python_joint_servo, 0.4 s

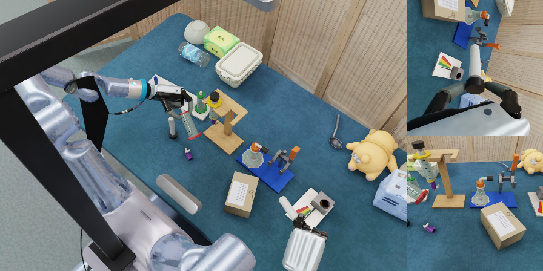R joints -5 -89 12 -74 -123 105 -14, 278 -284 239, 74 36 -57, 49 28 82, 29, tips 3 73 131, 5 126 139, -7 87 84, -25 86 81, -44 91 80. L joints -11 -67 -38 -96 -56 -22 103, 347 195 182, -20 -91 -35, 97 -13 -21, 29, tips -1 68 136, 1 121 144, 11 83 87, 29 84 82, 48 90 80. Camera -112 -302 1196, 38 34 -86, 67 -74 0
right.servo_j([-0.086, -1.561, 0.211, -1.290, -2.143, 1.827, -0.240])
right.gripper.move(0.029)
right.move_thumb(0.003, 0.073, 0.131)
right.move_index(0.005, 0.126, 0.139)
right.move_middle(-0.007, 0.087, 0.084)
right.move_ring(-0.025, 0.086, 0.081)
right.move_little(-0.044, 0.091, 0.080)
left.servo_j([-0.199, -1.165, -0.658, -1.681, -0.970, -0.378, 1.789])
left.gripper.move(0.029)
left.move_thumb(-0.001, 0.068, 0.136)
left.move_index(0.001, 0.121, 0.144)
left.move_middle(0.011, 0.083, 0.087)
left.move_ring(0.029, 0.084, 0.082)
left.move_little(0.048, 0.090, 0.080)

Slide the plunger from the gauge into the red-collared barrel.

right.servo_j([-0.128, -1.680, 0.192, -1.155, -2.192, 2.016, -0.126])
right.gripper.move(0.000)
right.move_index(0.005, 0.125, 0.138)
left.servo_j([-0.260, -1.277, -0.611, -1.671, -0.951, -0.390, 1.659])
left.gripper.move(0.000)
left.move_index(0.001, 0.120, 0.144)
